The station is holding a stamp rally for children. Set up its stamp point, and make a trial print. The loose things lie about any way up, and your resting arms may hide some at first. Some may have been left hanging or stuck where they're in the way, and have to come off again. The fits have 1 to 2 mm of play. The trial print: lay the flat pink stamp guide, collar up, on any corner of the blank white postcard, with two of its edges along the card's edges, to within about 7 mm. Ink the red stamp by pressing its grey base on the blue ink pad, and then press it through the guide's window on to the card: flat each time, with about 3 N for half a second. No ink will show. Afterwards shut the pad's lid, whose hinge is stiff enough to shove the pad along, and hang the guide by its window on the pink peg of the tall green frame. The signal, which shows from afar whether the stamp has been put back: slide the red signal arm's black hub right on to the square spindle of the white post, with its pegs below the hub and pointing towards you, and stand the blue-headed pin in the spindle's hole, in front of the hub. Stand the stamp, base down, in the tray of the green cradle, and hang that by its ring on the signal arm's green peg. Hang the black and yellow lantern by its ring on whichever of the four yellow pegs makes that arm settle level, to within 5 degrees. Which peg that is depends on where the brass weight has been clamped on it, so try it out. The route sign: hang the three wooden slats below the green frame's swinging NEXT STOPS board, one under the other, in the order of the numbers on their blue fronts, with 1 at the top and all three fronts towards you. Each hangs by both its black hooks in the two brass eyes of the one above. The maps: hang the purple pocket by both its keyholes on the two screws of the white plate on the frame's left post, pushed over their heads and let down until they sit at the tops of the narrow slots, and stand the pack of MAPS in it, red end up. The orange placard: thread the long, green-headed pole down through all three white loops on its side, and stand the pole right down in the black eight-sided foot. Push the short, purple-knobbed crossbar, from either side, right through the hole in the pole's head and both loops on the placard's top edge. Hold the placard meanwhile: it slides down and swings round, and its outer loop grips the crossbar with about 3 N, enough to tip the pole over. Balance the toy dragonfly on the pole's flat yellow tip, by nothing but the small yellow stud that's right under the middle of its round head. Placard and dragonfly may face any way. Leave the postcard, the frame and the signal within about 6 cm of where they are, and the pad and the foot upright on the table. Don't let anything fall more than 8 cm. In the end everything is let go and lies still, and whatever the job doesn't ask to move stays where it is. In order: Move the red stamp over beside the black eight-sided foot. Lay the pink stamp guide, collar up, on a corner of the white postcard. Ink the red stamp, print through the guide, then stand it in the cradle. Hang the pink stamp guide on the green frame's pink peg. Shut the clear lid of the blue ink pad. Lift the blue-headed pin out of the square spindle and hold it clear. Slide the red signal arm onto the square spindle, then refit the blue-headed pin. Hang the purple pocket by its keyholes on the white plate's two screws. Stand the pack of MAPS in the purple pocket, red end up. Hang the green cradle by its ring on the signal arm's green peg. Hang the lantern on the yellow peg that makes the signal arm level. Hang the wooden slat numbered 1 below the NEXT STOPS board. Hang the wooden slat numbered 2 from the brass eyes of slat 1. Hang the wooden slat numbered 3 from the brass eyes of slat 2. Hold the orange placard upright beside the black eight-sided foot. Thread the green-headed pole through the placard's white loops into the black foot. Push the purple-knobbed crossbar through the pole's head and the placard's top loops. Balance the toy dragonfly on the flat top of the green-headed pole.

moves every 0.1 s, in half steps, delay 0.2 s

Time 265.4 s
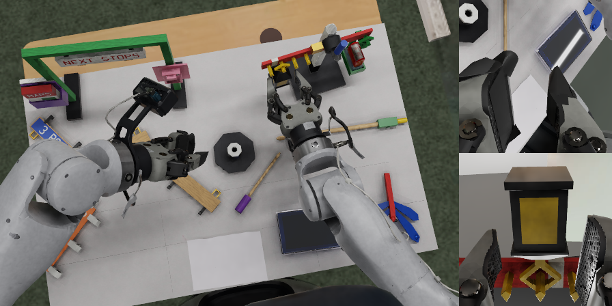C580 R524762334470524592405498470050e591732213 L488731291568570523571446454017e402699210

hold
hold
hold
hold
hold
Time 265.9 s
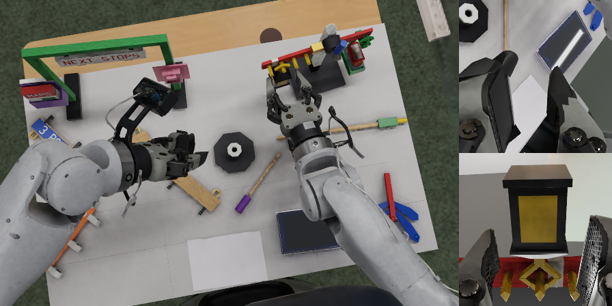C580 R524762334470524592405498469051e591732213 L488731291568570523571446454017e402699210

hold
hold
R503498492
R506496485
R513494472
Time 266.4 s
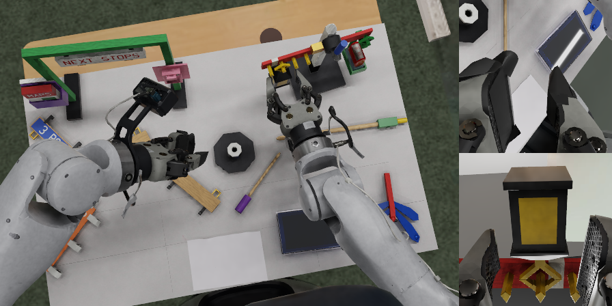C580 R524762334470524592405498469051e591732213 L488731291568570523571446454017e402699210

R515494468
R510498475
R507498479500500500515
R509496481500502500515
R509496481500500498509
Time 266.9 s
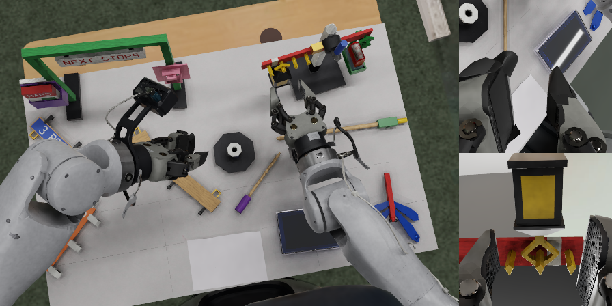C580 R526760329470524592405498469054e594731209 L488731291568570523571446454017e402699210

R507496483
R506498485
R506498485
R506498485
R506498489
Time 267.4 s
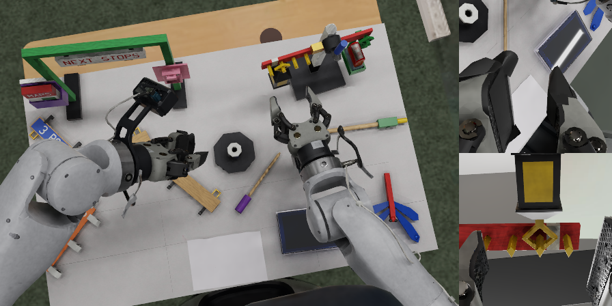C580 R527759325470524592405498469066e597731206 L488731291568570523571446454017e402699210

R505500495
Re495502493
Re495502493
hold
hold
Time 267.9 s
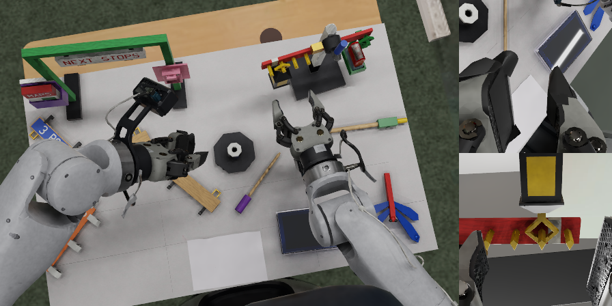C580 R528759323470524592405499469066e598730204 L488731291568570523571446454017e402699210

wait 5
Re519494519
Re538486540
Re548480552
Re549476558
Re549472564
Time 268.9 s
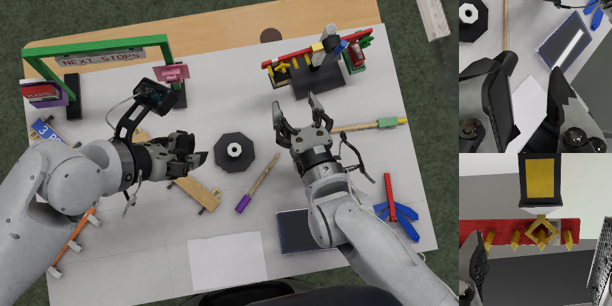C580 R528759323470525592405498470066e601729208 L488731291568570523571446454017e402699210

R506504499e550466571
R508506499e547462576
R510508500
R514510500
R516512499
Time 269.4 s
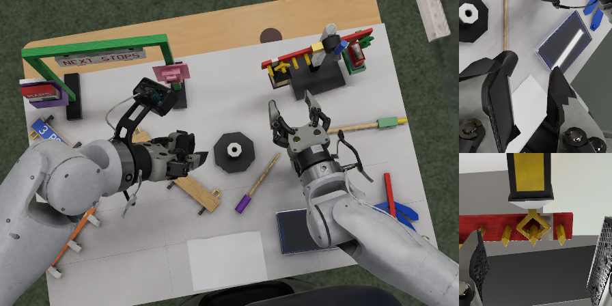C580 R526757323468523592405497468066e609724219 L488731291568570523571446454017e402699210

R510508500
R506504501
R504502501
R504504499
hold
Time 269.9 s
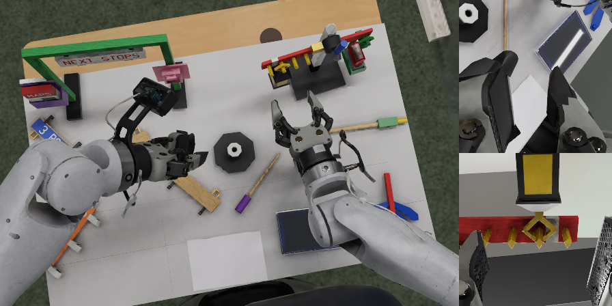C580 R528758323470524592405498469066e611722222 L488731291568570523571446454017e402699210

hold
hold
hold
R485506490489494494510 L480478497
R471514477480488487510 L459458493
R475502482487490490506 L460464500
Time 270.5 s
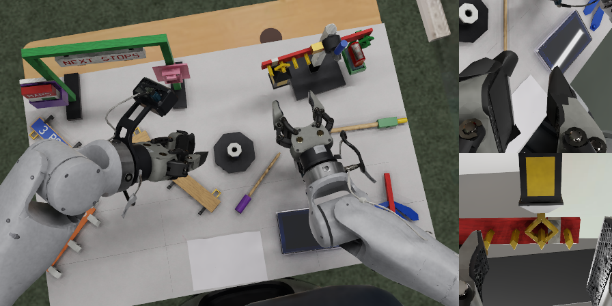C580 R528760322470527591405499469068e612722223 L488730291568570523570446454017e402698210

R471506479485490490500 L462464498
R462516470480486485500 L455454491
R467506477487488490500e491502509 L462462498
R466508474485490490500e485506508 L462464498
R456520461478488486500 L457456491
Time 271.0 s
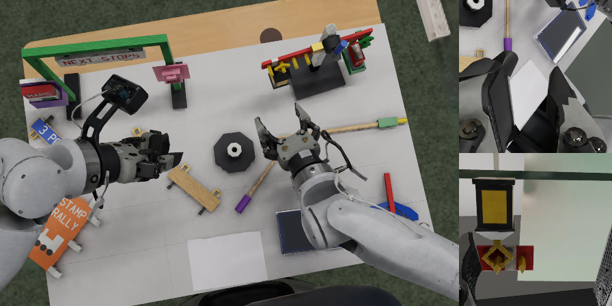C580 R520764316465545582409504459075e612719229 L478720289568569523571446455017e397692206

R458508471485490492500 L462462498
R458508473485490492500 L484484499
R451518462480488487500 L496498499
R456510471485490490500e468512511 Le492482499
R456510471487490490500e464514509 Le490480498
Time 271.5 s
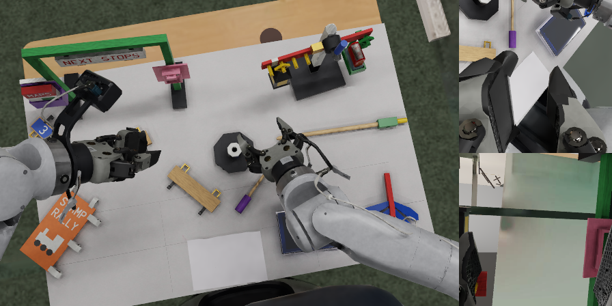C580 R512769308465562570413506451075e608720233 L471713289568569523571446454017e394688204

R450522460480488489500
R455514467483488491500
R454510470485488490500
R450520460480488487500
R454512468485490492500
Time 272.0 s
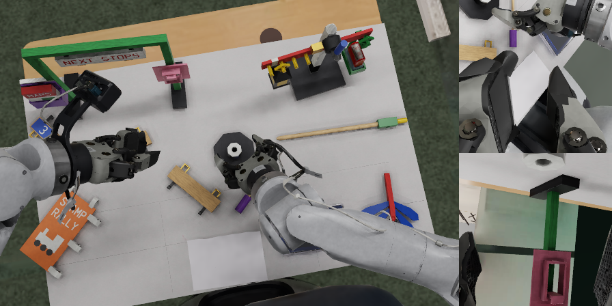C580 R503773300465574558419507442075e600722237 L471713288568570523571446454017e393686204

R454512468483488489500
R453520462478486484500 Le494486499
R458510473485490492500 Le494486499
R465506478487492492500
R470512475483490489500
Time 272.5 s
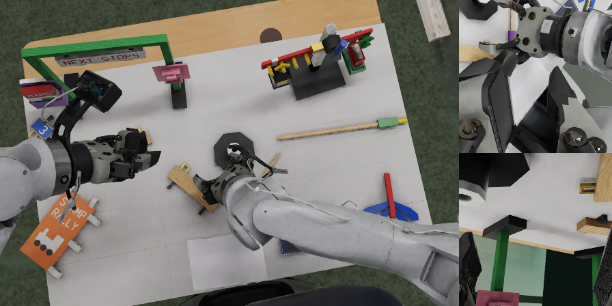C580 R492779290471587539426506433075e588722244 L471713288568569523571446454017e392685204

R467508479487490492500
R476504484491494494500
R480504485491494494500
R484504487491494494500
R483504489491494494500
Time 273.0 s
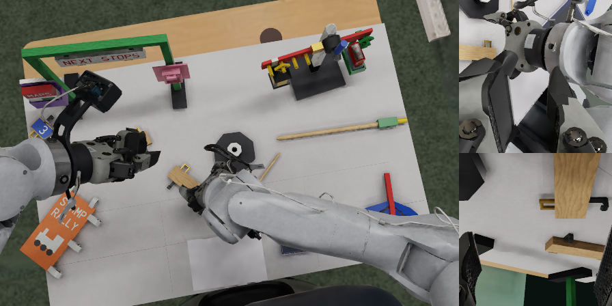C580 R487782285475593528431503428075e580721247 L471713288568570523571446454017e392685204

R485504490493494495500
R485502490493496495500e482484522
R488502488493496495500e482482523
R488500496497494495500 Le496488499
R492500497 Le496488499
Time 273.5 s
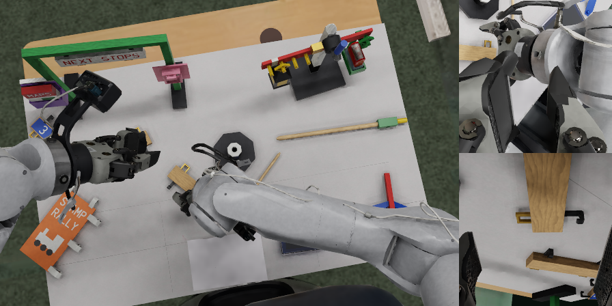C580 R484784282479596519434500425075e574719250 L471713288568570523571446454017e392684204

R495500495
R497498495
R497498495
hold
hold
hold
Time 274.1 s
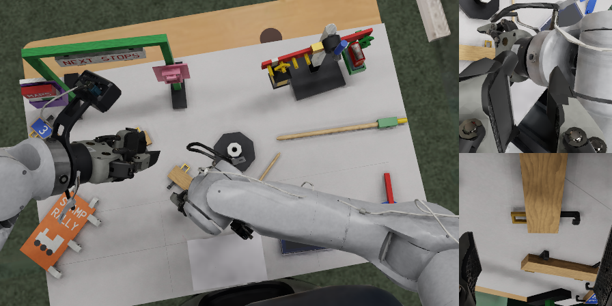C580 R483784282480597517436501423075e572717252 L471713288568570523571446454017e391683204

hold
hold
R486516512500500500479
R475530520500500500479
R477528519498502500487
R484526512
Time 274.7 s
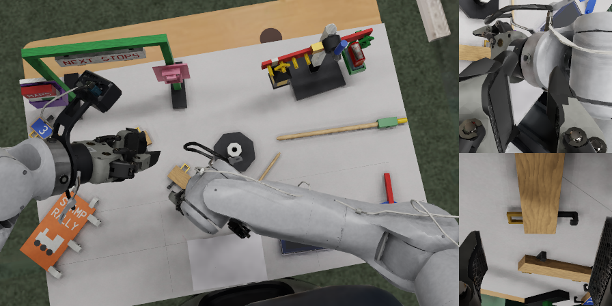C580 R481786283480597517436501423062e570717252 L471713288568570523571446454017e391683204

R491524509
R495524503e491496503
R496520501e493496503
R499516506
R497514506
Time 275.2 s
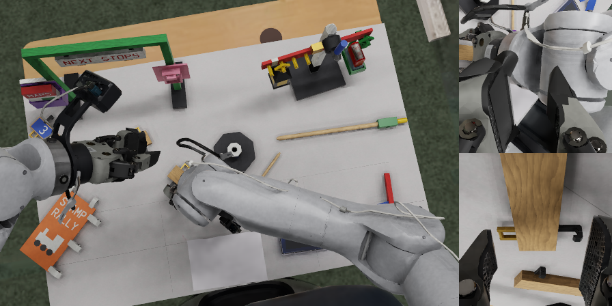C580 R477792285480597516436500423055e565717251 L471713288568570523571446454017e391683204

R498512502
R498512500
R498514500
R498512500
R500506498
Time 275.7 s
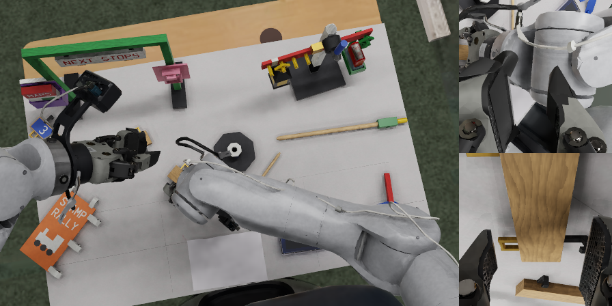C580 R477794286480597517436500423055e564717251 L471713288568570523571446454017e391683204

hold
hold
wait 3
R500500500500500500460
R500500502500500500460
R500500502500500500468
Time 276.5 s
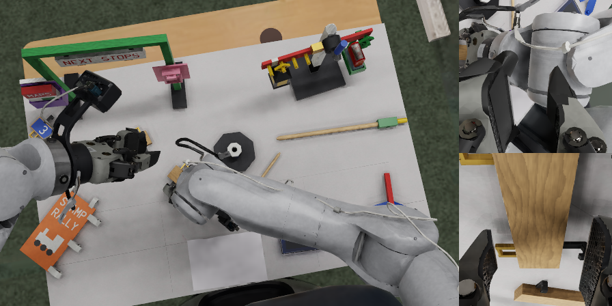C580 R477796286480597516436500423048e563717250 L471713288568570523571446454017e391683204

R500498502500500500481
R500498500500500500481
R500500500500500500481
R500492500 L505502505513506496540
R500482500 L511504508528512490540
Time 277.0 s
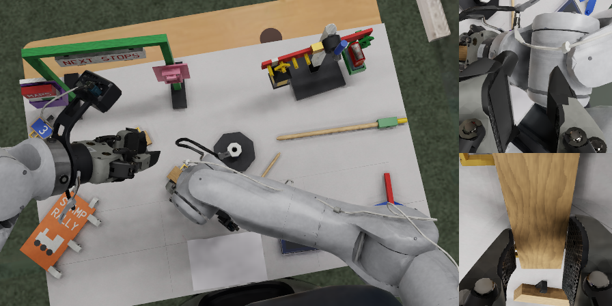C580 R477796286480597516436500423030e563717251 L471713288568570523571446454017e391683204

R500464500 L511512508530514489536
R500452502 L511514506530514491517
R503438496503496507490 L511514508526512492507
R506430491506494511490 L511514508521510493500
R510430485506492511490 L511510510519508493500
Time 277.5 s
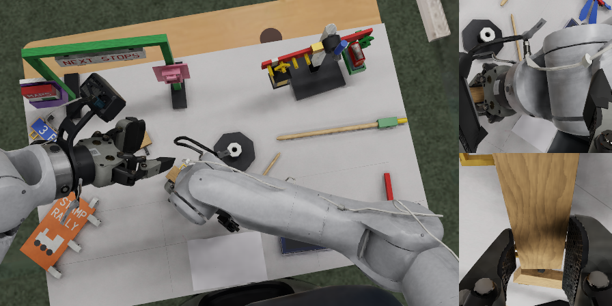C580 R477790285481597516436500423030e564716252 L474714291576558530561454436065e391685200

R510430485506492513490 L517508509520510491500
R512428486506492513490e553480523 L519508509520510491500
R512432486506492513490e551474526 L521510509520510491500
R514430490510488514490 L521508509520510491500
R514430488510488514490 L519508509520510491500
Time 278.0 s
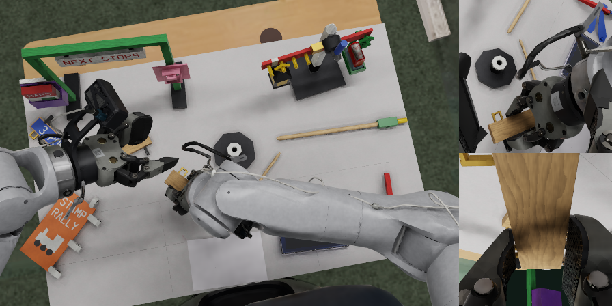C580 R478771280468593518442496419030e577714256 L476716293582546534551466421066e393689199

R514430486508490515490 L519508509520510491500
R514428486507490517490 L520510511522510489500
R516428488507488517490e553478508 L520508511522510489500
R516432488507488517490e551476508 L519508511520510491500
R519430493511488518490 L520508511522510491500
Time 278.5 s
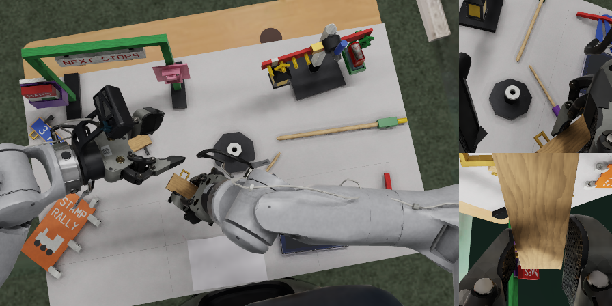C580 R481753276453586520451494413030e589710258 L479718295588533533541480411066e397695200

R520430491511486522490 L520508513524510490500
R517442493509488518490 L519506509518508489500
R523448496509488520490 L519506511522510489500
R523438496512482526490 L522508514528514488500e504488539
R530442503514482527490 L524512514530516489500
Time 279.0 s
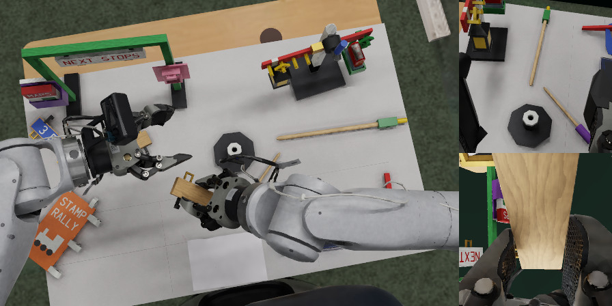C580 R484736273436575520464494407030e603706256 L483720297593520530531496405066e404703203

R529448507512484526490 L520514511532516491500
R528458513512484526490 L521510509530516489500
R527464519512484526490 L521508509530516489500
R529476523512484524490 L515504508517508493500e506486537
R526480528512484526490 L511500506e490476523
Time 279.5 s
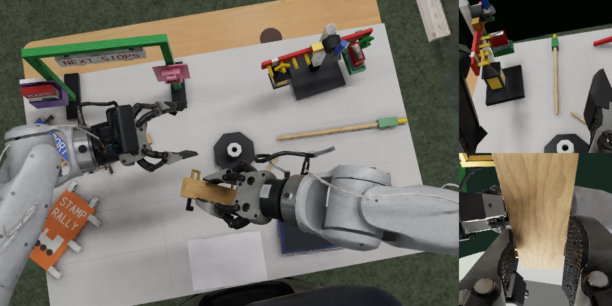C580 R489721274416553514483499401030e618701249 L486723299598503520519522404066e407703212

R525488536510484526490 L504502499
R524492542510484524490
R519494548512484524490
R516496551512484526490 Le488478510
R510498554510486526490 Le486474512
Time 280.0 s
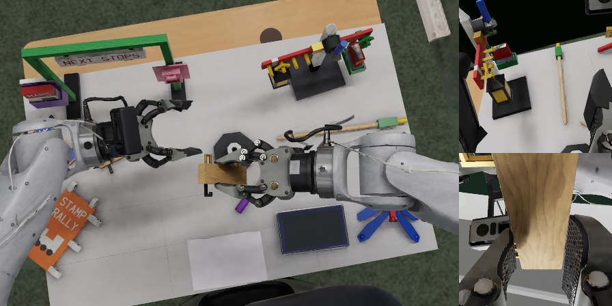C580 R493715279405531503499506400030e626697244 L488723300598500517517525405066e407701216

R506500552509488522490 L498504498
R502500539507490517490
R501498533506492513490
R498498528504494511490 Le490478511
R498496526503496509490 Le488474512
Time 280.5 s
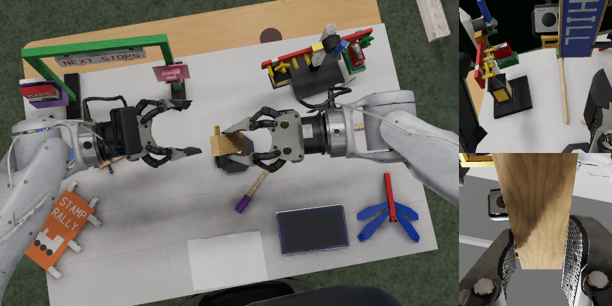C580 R496714290401511492510517402030e621701246 L488723300598501517517526405066e406698218

R497498518503496507490e488488522
R497498516503496507490e492482523
R500502514503496505490
R499500516503496505490
R498498514503496505490 Le492478511
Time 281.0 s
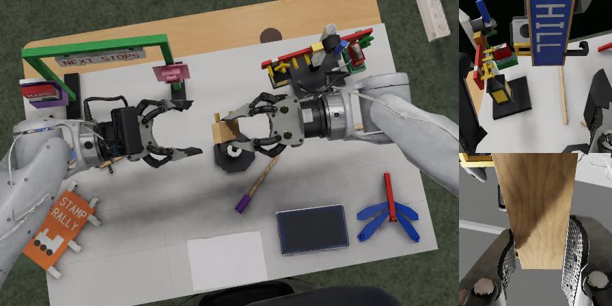C580 R496713296401503487513521403030e616701251 L488723300599500517517526405066e405695219

R498498510 Le492478511
R497500504e500484512
Re502484511
hold
hold
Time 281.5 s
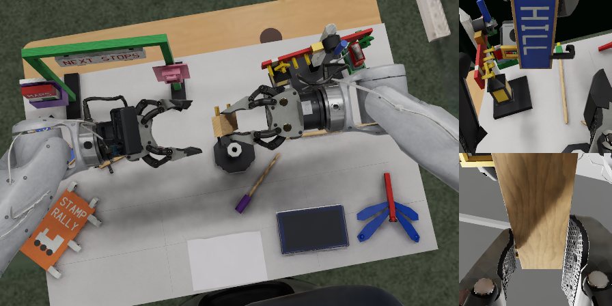C580 R496713298401500485514523404030e614700253 L488723300598500517517526405066e404693220

hold
hold
hold
hold
L520498503502500500479
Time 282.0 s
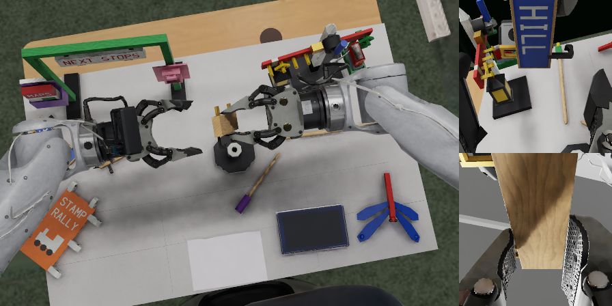C580 R496713298401501485515523404030e615699254 L488723300598500517517526405066e404693221

L536498504502500500479
L536496500500502498486
L536496500
L534498503
L532496501
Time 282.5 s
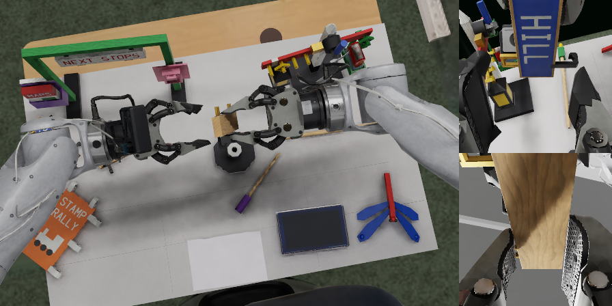C580 R496714298401501485515523404030e615699254 L492723301598501518517527405045e405693221

L526496500e506494513
L526496500e506492515
L527498498
L523498498
L523498498
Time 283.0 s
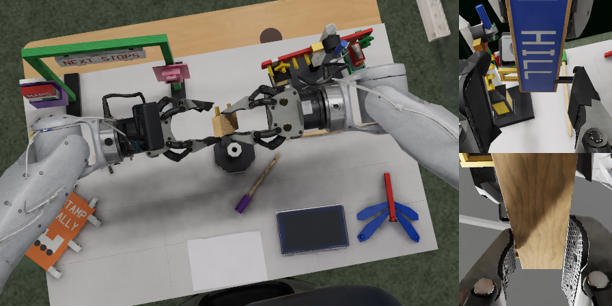C580 R496714298401501485515523404030e615699254 L496723302598501519518526405045e406693224

L524496500
L521496497
L515496496
L512496498
L512498498
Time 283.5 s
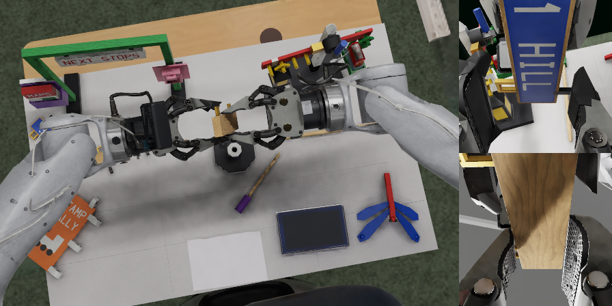C580 R496714298401501485515523404030e615699254 L498723302598501518518526405045e407693225

L511498498
L506498499
L504498499
hold
hold
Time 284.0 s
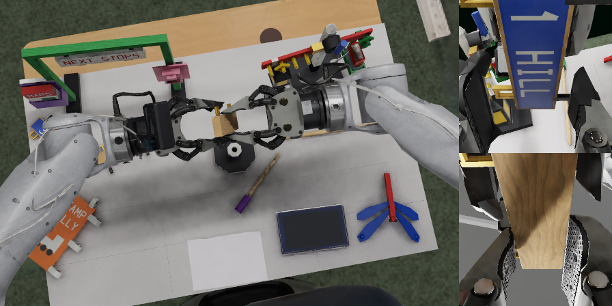C580 R496714298401501485515523404030e615699254 L500723302598500518517526405045e407693225

hold
L500500500500500500466
L498500500500500500466
L498500500500500500478
L498500502500500500481
L498500502500500500481
L500500500500500500481
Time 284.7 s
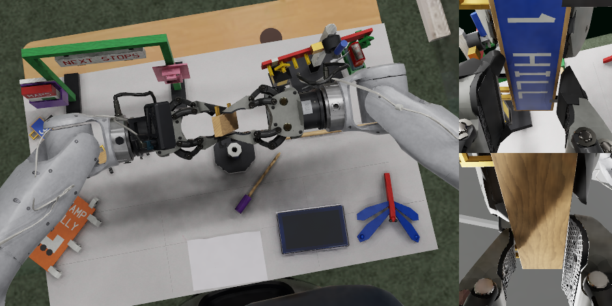C580 R496713298401501485515523404030e615699254 L500723302598500518517526405030e408693225

R500500500500500500514
R500500500500500500513
R510500502500500500510
R518500503
R530502505e520474501
R536502506e524470502
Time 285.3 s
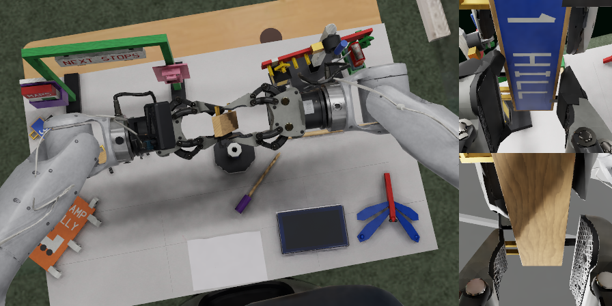C580 R497713298401500485515523404041e615699254 L500723302598500517517526405030e408693225

R527504506
R521502505
R520502503
R520502503
R516502503e509478506
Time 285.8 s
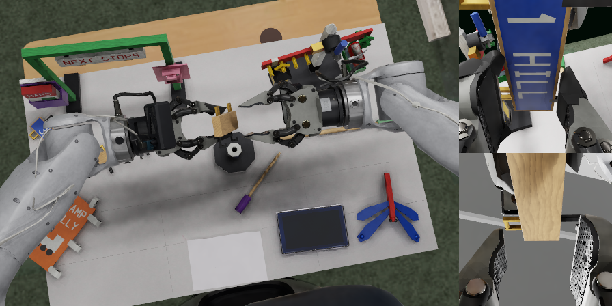C580 R503713299401500485515523404041e619695253 L500723302598500517517526405030e408693225

R514502502e509476507
R515502504
R515500506
R512502504
R504502501
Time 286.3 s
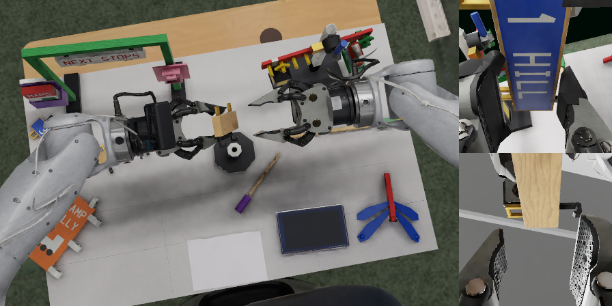C580 R507713299401500485515523404041e621691254 L500723302598500517517526405030e408693225

hold
hold
hold
R500502500500500500540 L491498503489492490490
R500500500500500500540 L483498503479486478490
R491504505513504492540 L476506500475484476490
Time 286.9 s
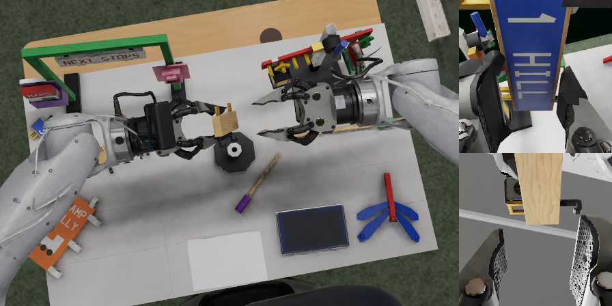C580 R508713300401500485514523404041e622691253 L500723302598500517517526405030e408693225

R480508509527506486540 L471508502473484478490
R476504508533506485529 L469504501473484478490
R474504510533506485514e500480510 L467504501475484476490
R472506512533506483500e498482512 L465506501475482476490
R470510511533506483500 L465508501473482478490
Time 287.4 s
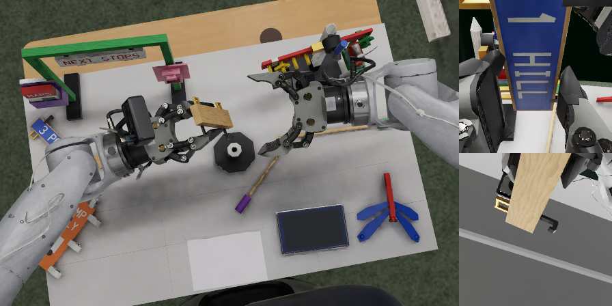C580 R505716302401512491513539409114e622689254 L495722303593483534534497406030e406698218

R468506511533506485500 L464508500473484478490
R464508510533506485500 L463508502475484478490
R462508512533506485500 L461510502475484478490
R460510510531506483500 L461510502475484476490
R458508510531506483500 L461512504475484478490
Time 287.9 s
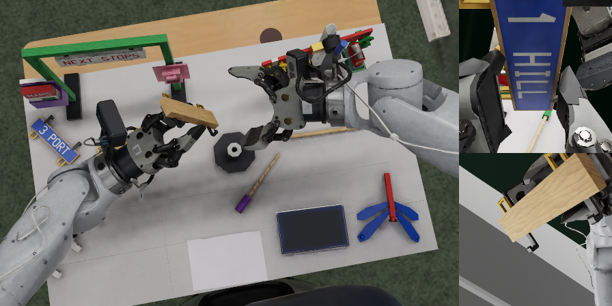C580 R498719307404529505515563424115e620687257 L486722305581473552543467416030e405701211

R456508509533504485500 L461514506473484478490
R456510511533504485500 L458514508475482478490
R456512511531506485500 L460514508475482478490
R454510511531506485500 L460516510473484476490
R452510511531504485500 L460518512475484476490
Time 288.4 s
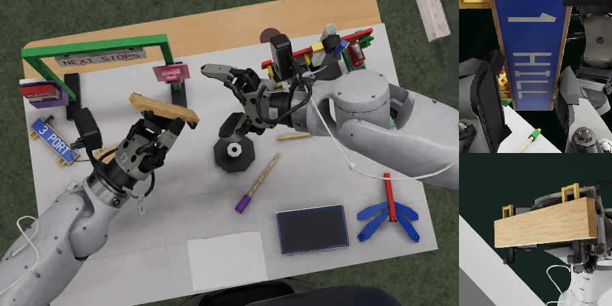C580 R488723312411540522522580444115e614688261 L477725307565471570544439434030e403702205

R452510511531504485500 L459520514475484478490
R454510511533506485500 L461522516475484478490
R456512511533506483500 L461522518475484478490
R454512511531504483500 L460524520475484478490
R454512511531506485500 L460526524475484478490
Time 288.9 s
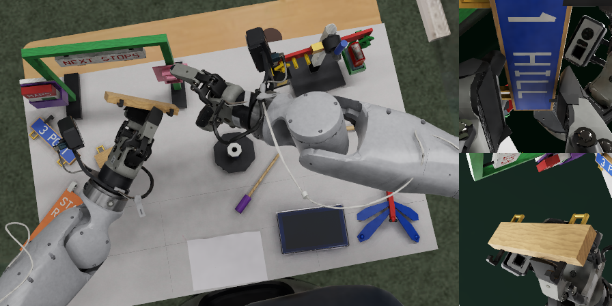C580 R480726316419544539531588465115e606689266 L468729311549475583537419454030e402702202

R456512511531506485500 L461528526475484478490
R454514509531504483500 L465530531475484476490
R456512511531506483500 L468530533475484476490
R458512510531506483500 L472534538475486476490
R458512508531506483500 L473534542477486476490
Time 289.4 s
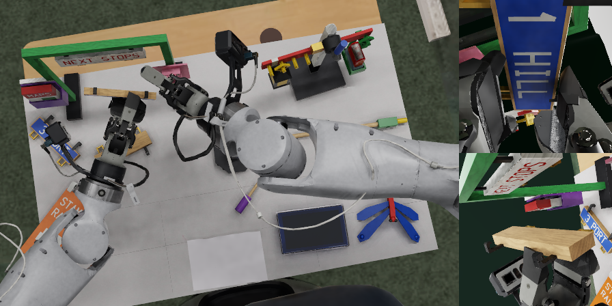C580 R469730322430541559545589492115e591691270 L457738318530489595520404483029e403703202

R471508502518502491500 L486518526488490486490e516516503
R476506500515500492500 L490516523490492488490e516516503
R483506507518504491500 L488524526486492486490
R479506503516504490500 L487522528488492488490
R482504499513502494500 L490514523491494491490
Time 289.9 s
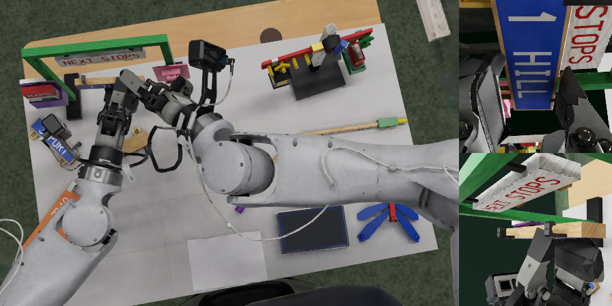C580 R463732325438535570555583508115e580692272 L451745326519501598505400500029e406706204

R481506503515502492500 L496506512497496495490
R481508505518504489500 L501500504
R482506501518504491500 L504498501
R484506497513502494500
R486508500511502494500
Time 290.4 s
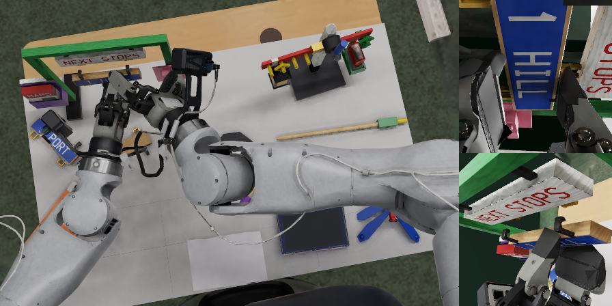C580 R459733327443528577562576518115e572693271 L449748329516505599499400506029e408707205

R486506502513502492500
R486504502516504490500
R486504502516504490500
R488504498509500495500
R495504495
